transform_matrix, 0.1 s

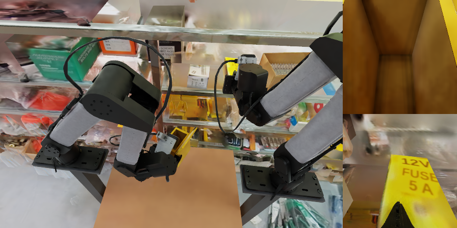R 339 -188 421, 97 6 -22, 6 -100 0, 0. L 110 7 207, 69 -42 -59, -45 -89 10, 61. Camera -245 -33 851, 65 8 -76, 13 -99 0
right matrix: 0.216 0.061 0.974 0.339 0.011 -0.998 0.060 -0.188 0.976 -0.002 -0.217 0.421; gripper: 0.000
left matrix: 0.563 -0.453 0.691 0.110 -0.200 -0.886 -0.419 0.007 0.802 0.098 -0.590 0.207; gripper: 0.061

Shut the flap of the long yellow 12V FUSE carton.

right matrix: 0.213 0.044 0.976 0.337 0.016 -0.999 0.041 -0.191 0.977 0.007 -0.214 0.415
left matrix: 0.535 -0.472 0.701 0.109 -0.262 -0.881 -0.393 0.012 0.803 0.027 -0.595 0.159; gripper: 0.055
